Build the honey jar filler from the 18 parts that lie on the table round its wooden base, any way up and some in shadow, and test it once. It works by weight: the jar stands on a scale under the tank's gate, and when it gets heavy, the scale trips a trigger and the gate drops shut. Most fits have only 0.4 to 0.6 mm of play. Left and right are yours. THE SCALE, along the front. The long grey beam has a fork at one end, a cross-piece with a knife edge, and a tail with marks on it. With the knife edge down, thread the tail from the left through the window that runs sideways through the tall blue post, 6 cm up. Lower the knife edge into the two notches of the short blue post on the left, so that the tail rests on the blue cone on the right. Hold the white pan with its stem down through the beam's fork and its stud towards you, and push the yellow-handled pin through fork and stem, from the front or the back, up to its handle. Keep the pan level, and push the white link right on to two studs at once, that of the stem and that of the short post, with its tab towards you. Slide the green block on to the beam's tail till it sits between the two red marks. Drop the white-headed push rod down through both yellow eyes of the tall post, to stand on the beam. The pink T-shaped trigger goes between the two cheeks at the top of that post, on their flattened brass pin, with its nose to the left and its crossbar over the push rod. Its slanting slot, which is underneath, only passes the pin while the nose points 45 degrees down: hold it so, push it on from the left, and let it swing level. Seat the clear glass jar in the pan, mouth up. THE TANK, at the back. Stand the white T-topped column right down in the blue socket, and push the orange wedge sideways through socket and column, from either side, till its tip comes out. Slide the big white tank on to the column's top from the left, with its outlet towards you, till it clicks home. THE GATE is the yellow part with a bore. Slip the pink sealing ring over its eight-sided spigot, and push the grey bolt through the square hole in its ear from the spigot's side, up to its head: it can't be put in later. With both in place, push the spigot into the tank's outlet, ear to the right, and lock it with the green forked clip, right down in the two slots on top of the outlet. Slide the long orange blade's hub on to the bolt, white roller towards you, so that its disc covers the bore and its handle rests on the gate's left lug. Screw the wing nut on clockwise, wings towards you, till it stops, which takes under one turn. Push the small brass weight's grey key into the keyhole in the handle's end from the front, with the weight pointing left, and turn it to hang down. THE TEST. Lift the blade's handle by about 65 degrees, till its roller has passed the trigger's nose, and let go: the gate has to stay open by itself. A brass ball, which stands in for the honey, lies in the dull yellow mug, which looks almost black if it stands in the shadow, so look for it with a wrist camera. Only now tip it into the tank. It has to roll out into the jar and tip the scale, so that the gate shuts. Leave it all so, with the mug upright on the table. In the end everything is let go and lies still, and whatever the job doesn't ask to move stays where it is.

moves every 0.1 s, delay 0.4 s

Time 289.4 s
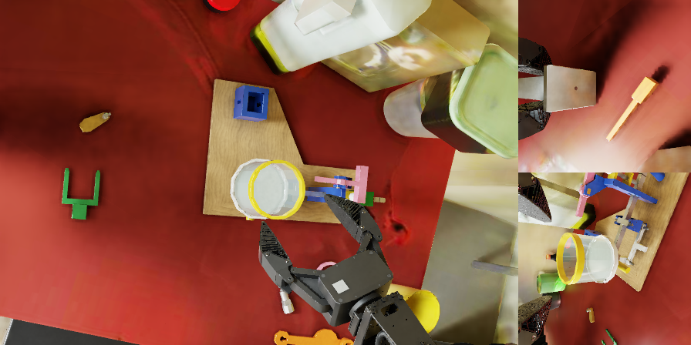C569 R577671242476570567406500467092e653569172 L447713281482593533412500453030e433617187

L499458502
L497468504
L498487503
hold
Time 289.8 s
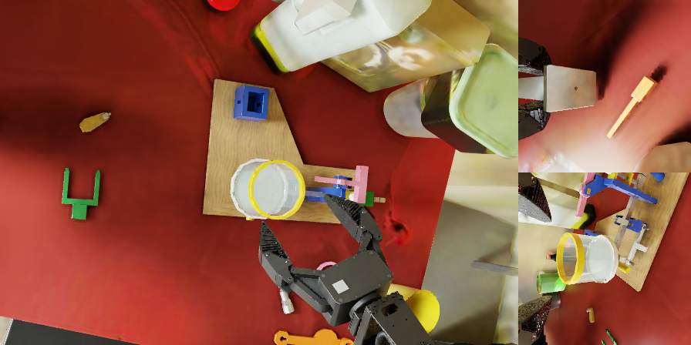C569 R577671242476570567406500467092e653569172 L447707280483593532412500453030e432614187

hold
hold
L508500503500498497490e501504501
L532502508501493489490e505515503
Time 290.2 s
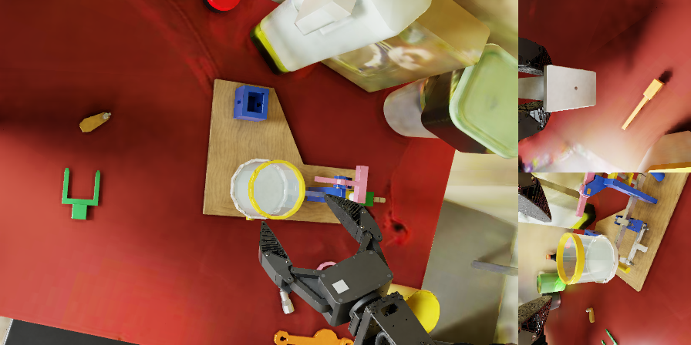C569 R577671242476570567406500467092e653569172 L447701281483593533412500452030e432611187

L564503516502487479490e511529507
L596500519500483470490e519540511
L622491518496481463490e529546517
L640479512491482459490e539548522
L650465502485486458490e548544526
L651451490481492460490e554536529
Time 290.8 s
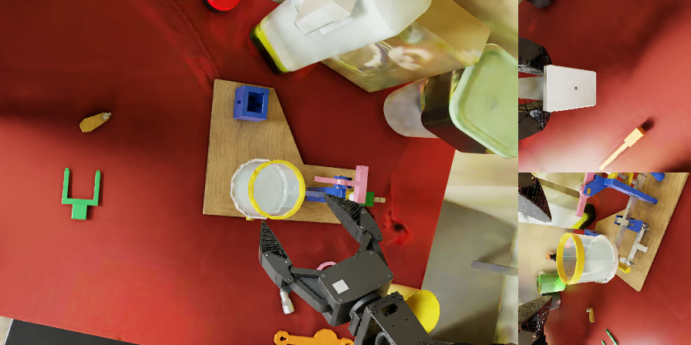C569 R577671242476570567406500467092e653569172 L469702286501595531425521438030e436620190

L641441480479498464490e555527528
L621439471480503470490e551518525
L592446472484505478490e542510519
L555464480490504487490e527504512
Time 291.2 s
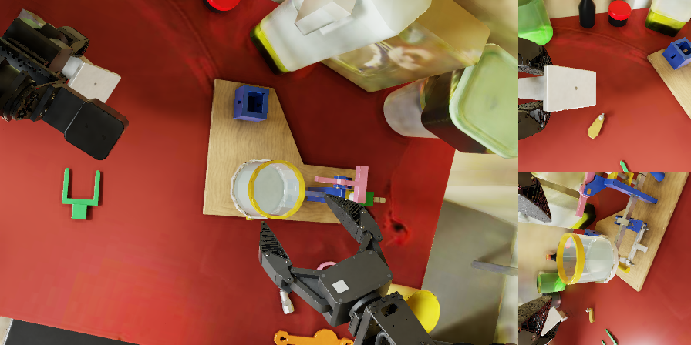C569 R577671242476570567406500467092e653569172 L525691285548586516460538417030e452635198

L523483492497502495490e512501505
L505495499
L501498501
L502498501
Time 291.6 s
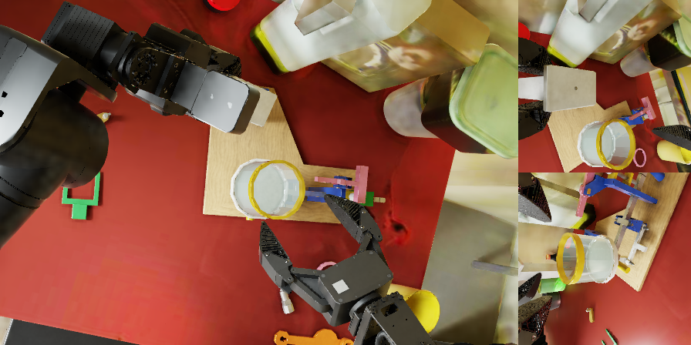C569 R577671242476570567406500467092e653569172 L563672274574568494467529410030e467642205

L502498501
hold
hold
L510501504494496496490e509504502
L532507511481487488490e529511503
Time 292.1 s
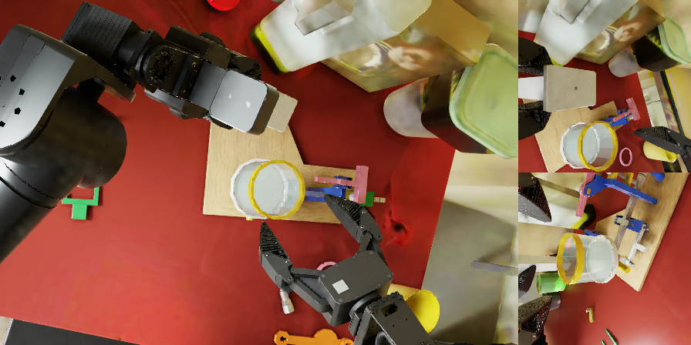C569 R577671242476570567406500467092e653569172 L564671274574567494467529410030e471643207

L550514512471480484490e544516503
L545515506474484487490e539513502
L523507501488494494490e520505501
L505500502497499498490
L499498502
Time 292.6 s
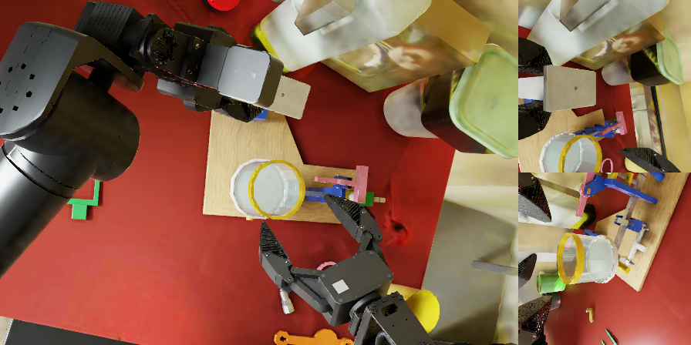C569 R577671242476570567406500467092e653569172 L577674277584553492487506401030e478645207

hold
hold
hold
L501500499
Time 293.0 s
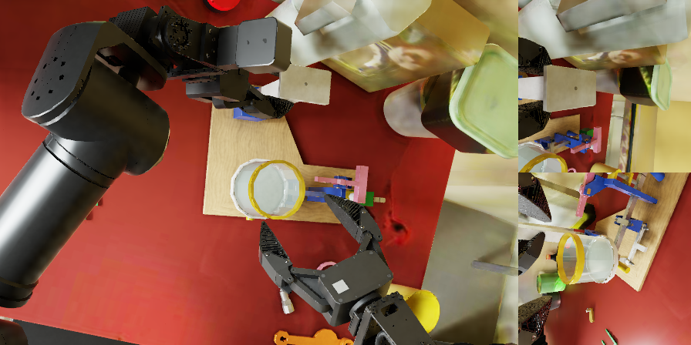C569 R577671242476570567406500467092e653569172 L580675278586550492491500400030e484647207

L501501500501500499490
L501502500501500498490
L500504500
L500505500
L500504500
L500503500
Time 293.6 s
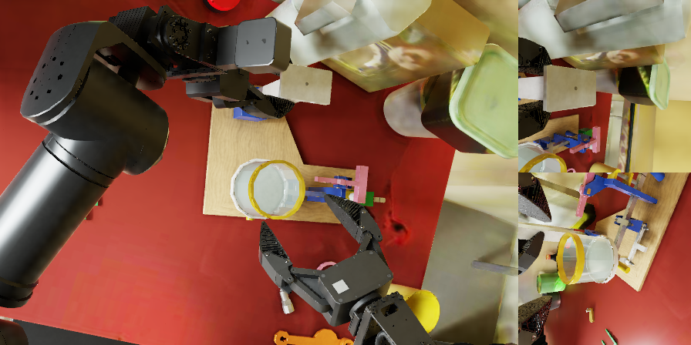C569 R577671242476570567406500467092e653569172 L581675278587548492490501401030e484647207

L500504500
L500504500
L500504500
L500504500
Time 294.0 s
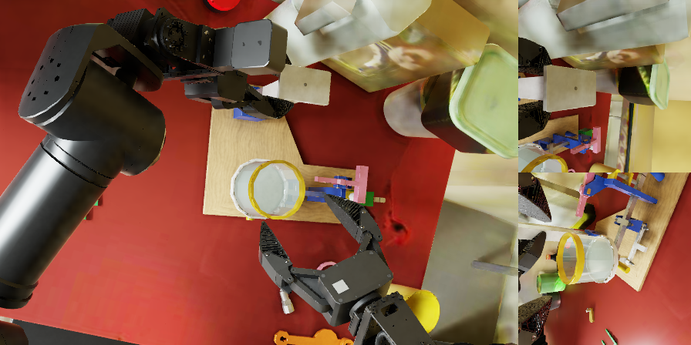C569 R577671242476570567406500467092e653569172 L581676278587548492490501400030e484648207

L500504500
L499504500
L499505500
L500505500
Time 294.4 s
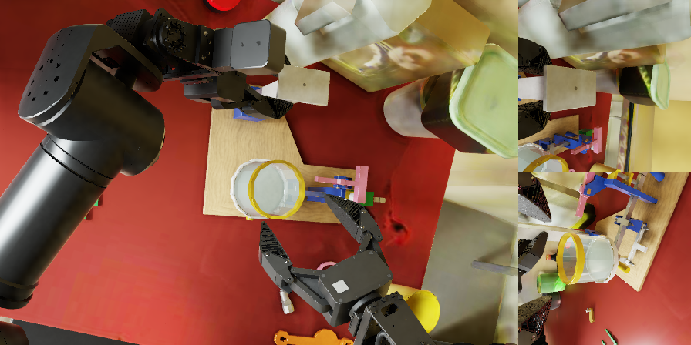C569 R577671242476570567406500467092e653569172 L581677278587548492490501400030e484648207

L500505500
L500505499
L500506499
L500506500
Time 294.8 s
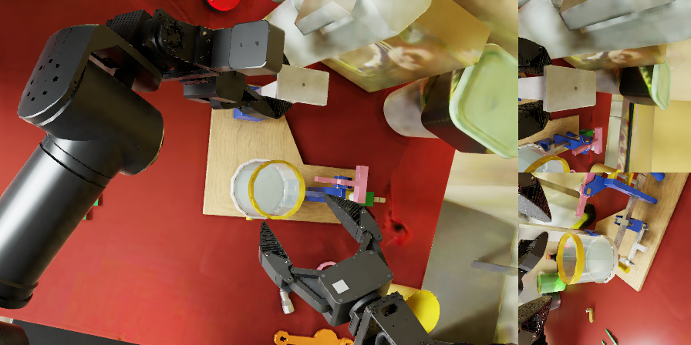C569 R577671242476570567406500467092e653569172 L581677278587548492490501400030e484648207

L499506500
L499507500
L499507500
L499508500
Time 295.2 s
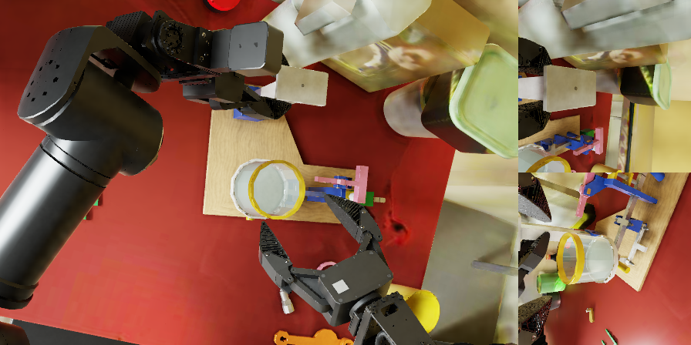C569 R577671242476570567406500467092e653569172 L581678278588548492490501401030e484648206

L500500500500500500490
hold
hold
hold
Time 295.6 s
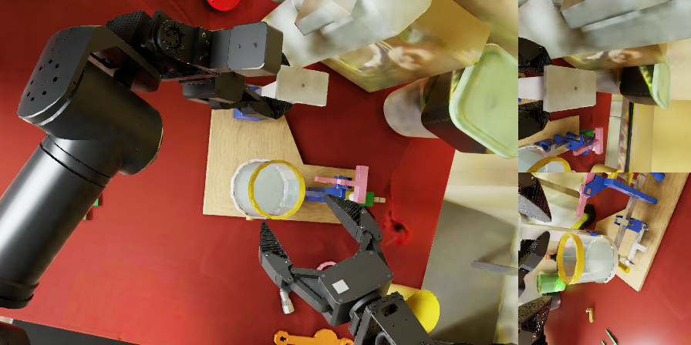C569 R577671242476570567406500467092e653569172 L581678278588547492490502401030e485648206

L500502500
L500503500
L500504500
L500505500
L499505500
L499506500
L499507500
L499508500
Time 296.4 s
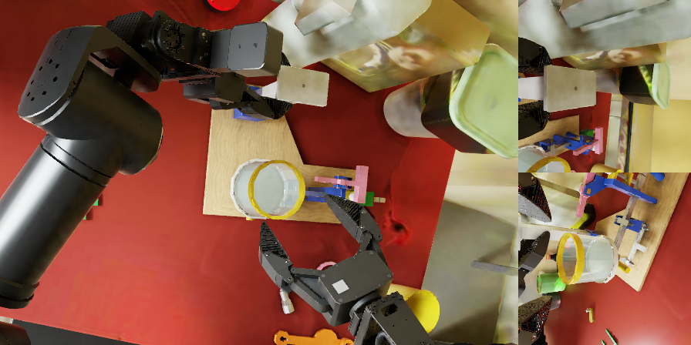C569 R577671242476570567406500467092e653569172 L581678278588547491489502401030e485648206

L500500500500500500490
hold
hold
hold
